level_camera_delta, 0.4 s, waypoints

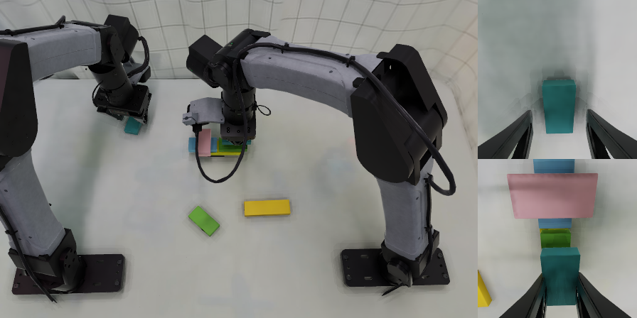R 5 646 361, -2 100 1, -2 -1 100, 30. L -238 688 430, 1 100 1, 98 -1 -19, 55. Camera 716, 1 90 43, 100 -1 0

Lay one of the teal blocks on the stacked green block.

R503514496499500498470 L499512500499499501499
